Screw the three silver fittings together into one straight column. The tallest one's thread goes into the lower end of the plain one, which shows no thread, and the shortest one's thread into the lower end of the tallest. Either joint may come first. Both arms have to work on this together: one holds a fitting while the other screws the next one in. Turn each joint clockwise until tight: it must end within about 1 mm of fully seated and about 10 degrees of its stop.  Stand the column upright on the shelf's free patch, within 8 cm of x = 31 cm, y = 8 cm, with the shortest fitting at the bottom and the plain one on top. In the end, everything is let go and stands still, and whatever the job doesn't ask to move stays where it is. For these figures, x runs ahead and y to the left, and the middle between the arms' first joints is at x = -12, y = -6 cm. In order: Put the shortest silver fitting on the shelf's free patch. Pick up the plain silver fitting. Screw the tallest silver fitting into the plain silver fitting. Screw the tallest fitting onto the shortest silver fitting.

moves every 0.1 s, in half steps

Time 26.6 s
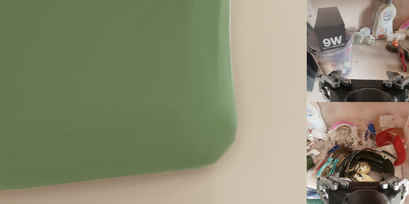C576 R515742395423561481472496596104e662701389 L524740228421557520526502596104e667703245

L488510525509496491494
L477518553517494483494
L470508558517496487500e500420340
L486526559515498481493e478400316
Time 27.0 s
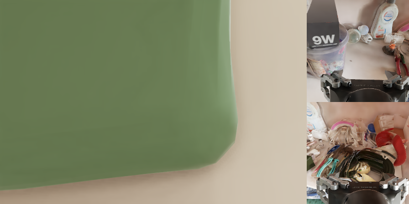C576 R515742395423561481472496596104e662701389 L518742236425562522520489597098e664696227

L484530565517496477494
L486524557513498481500
L480516557513494483493e427486411
L476518563517490479494e409502418
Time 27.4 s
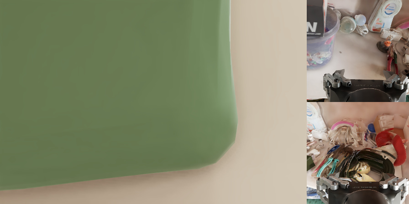C576 R515742395423561481472496596104e662701389 L515746245432569525512476596092e654688204

L481514553513496485495
L477512551513492487492
L476520559515486479493e406542468
L477510551513492485495e412514458
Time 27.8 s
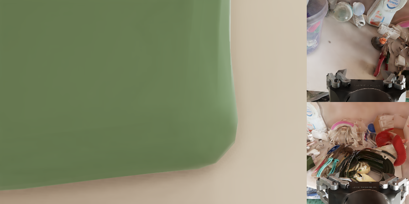C576 R515742395423561481472496596104e662701389 L511750258441575529499463593082e635696196

L477512547509492485493
L478520557513486479494
L479508551511492487500e421522487
L477508549511490485493e415518489
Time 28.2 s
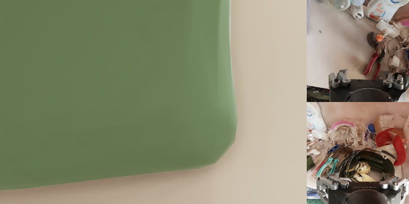C576 R515742395423561481472496596104e662701389 L507753268449580531486456589076e619703194

L479520553512484477494
L479510543509488487495
L479510545509488485492e429526516
L482518555510482475493e406534524
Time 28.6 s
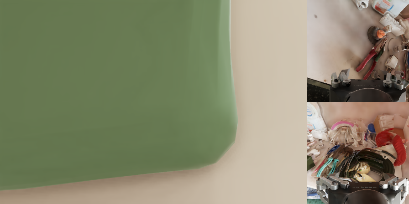C576 R515742395423561481472496596104e662701389 L504757277458585531469454583068e603711198

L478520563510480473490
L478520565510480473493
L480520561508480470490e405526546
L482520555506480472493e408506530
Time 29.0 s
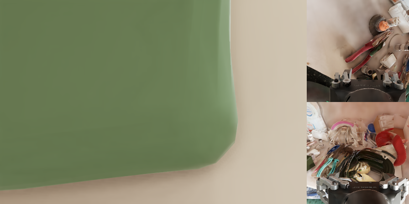C576 R515742395423561481472496596104e662701389 L501761290471590532447458574057e585719208

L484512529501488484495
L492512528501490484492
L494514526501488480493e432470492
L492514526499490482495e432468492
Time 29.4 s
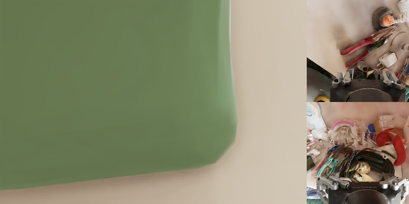C576 R515742395423561481472496596104e662701389 L499764296481593531436464568049e573717209

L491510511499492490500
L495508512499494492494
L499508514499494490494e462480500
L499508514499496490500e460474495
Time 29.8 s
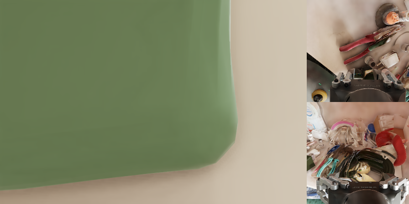C576 R515742395423561481472496596104e662701389 L499766299486594530430469565044e566714209

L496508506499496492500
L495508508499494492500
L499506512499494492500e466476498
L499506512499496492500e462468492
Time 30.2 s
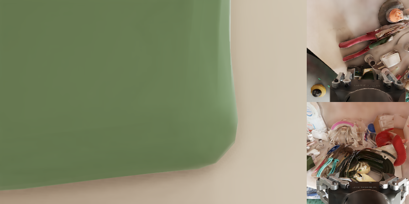C576 R515742395423561481472496596104e662701389 L499767301492595529426475562043e560710210

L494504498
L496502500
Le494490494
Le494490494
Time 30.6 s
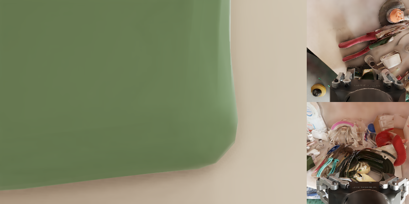C576 R515742395423561481472496596104e662701389 L498768301493596528425476562043e557707209

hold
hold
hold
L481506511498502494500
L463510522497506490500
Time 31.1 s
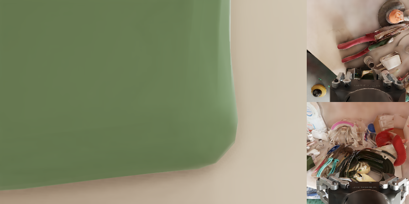C576 R515742395423561481472496596104e662701389 L497768301494596528425478563043e555707210

L462522524495506492500e442482536
L477530515495506492500e454478525
L487530509494506494500
L491524509496502496495
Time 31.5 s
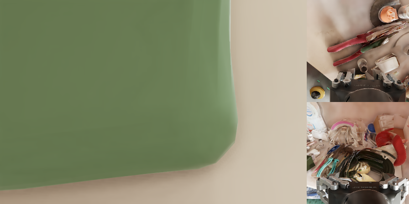C576 R515742395423561481472496596104e662701389 L492774306502597524427484567042e546705217

L500522506498502498495
L502520504498502498500e488488501
L502514504e486484499
L498510500498502500500
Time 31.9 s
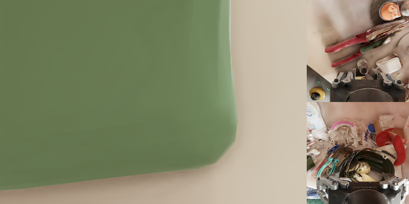C576 R515742395423561481472496596104e662701389 L492777307503597523428486568039e544704218

L500510502498502498500
L502512502
L502508504498502498500
L502506502
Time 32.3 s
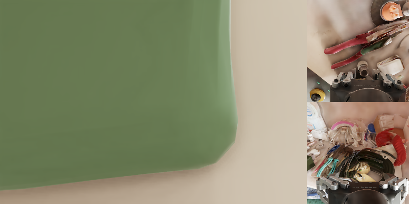C576 R515742395423561481472496596104e662701389 L492779307505597522428488568039e543704219

L502506504
L500504502500502500461
L502502502500502500461e494492498
L502500502500500500473e494490496
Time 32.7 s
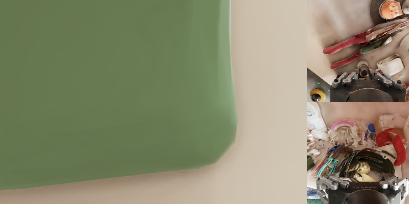C576 R515742395423561481472496596104e662701389 L492780307505597522428488569023e543703219

L500500500500500500478
L500500500500500500478
L500500500500500500478
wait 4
L495466486505498510490
L490430473511496521490
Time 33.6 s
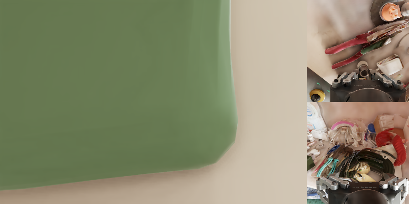C576 R515742395423561481472496596104e662701389 L492776305500597524428483567023e544702215

L491436453511498517490
L498462444507500510490
L500482444504500506490
L500490444
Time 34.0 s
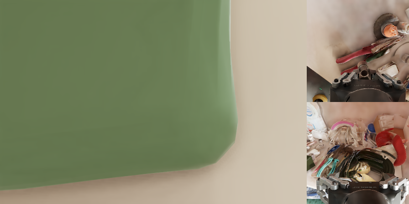C576 R515742395423561481472496596104e662701389 L490768293493596528429475566023e552697203

L498498436500502498490e534496470
L496502436e530498476
L498510440498500496490
L500516436496502494490
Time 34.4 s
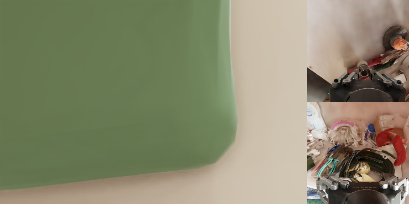C576 R515742395423561481472496596104e662701389 L490770281496596528430477567023e557696198

L498516438494502494490
L497522452495504492490
L498524466495504492490
L500524476495502492490
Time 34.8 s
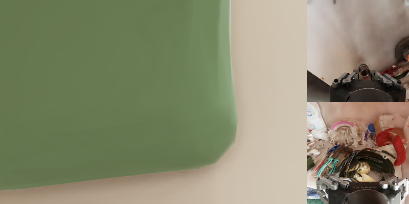C576 R515742395423561481472496596104e662701389 L490774272501597524430483570023e558694197

L501520484494502494490
L501516486496502494490
L501512488496502496490
L499510492498502498490
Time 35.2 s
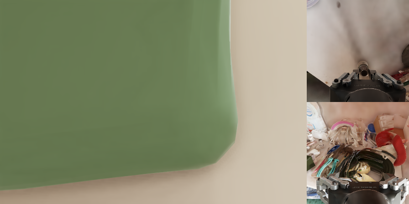C576 R515742395423561481472496596104e662701389 L490777268505598521430488571023e557695198

L500508494498504498490
L500506496
L500506500
L500510502
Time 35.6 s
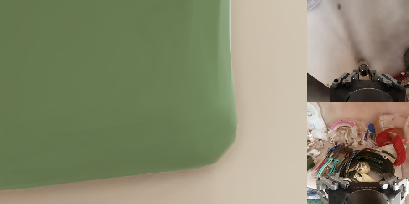C576 R515742395423561481472496596104e662701389 L490779267506598520431489572023e556695199

L500512504
L502508504
L502504502
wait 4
L500502502500500500522
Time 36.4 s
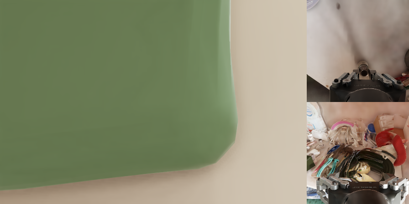C576 R515742395423561481472496596104e662701389 L490780267506598520431489572023e556695199

L500502502500500500522
L500500502500500498519
L500498500500500500507
hold
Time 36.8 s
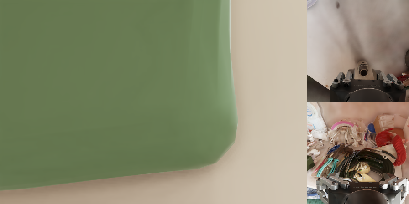C576 R515742395423561481472496596104e662701389 L490780268507598521431489572043e556696199

hold
hold
hold
L496472500505498508500
L492446501511500517500
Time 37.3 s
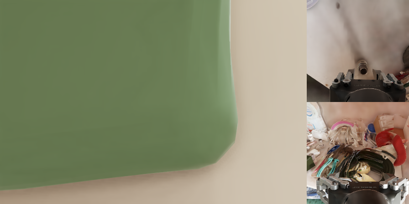C576 R515742395423561481472496596104e662701389 L490777268503597523431485571043e558695197

L488446523517512521500
L491462548519524521500
L494478564515528519500
L492482568511530517500
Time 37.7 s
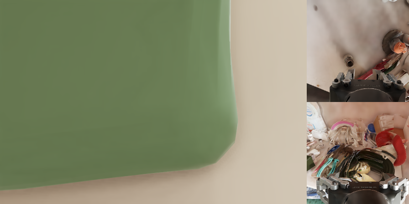C576 R515742395423561481472496596104e662701389 L487769277493594534447468578043e561693194

L497488552507520510500
L497492552505518508500e487518519
L494494564505526510500
L496494568505524510500
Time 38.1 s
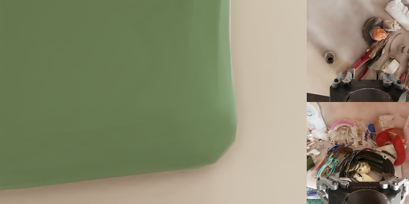C576 R515742395423561481472496596104e662701389 L486768289492592539463461584043e557696199

L496496562501522508500
L498496570499524508500
L497496576499526508500
L501498572498524506500
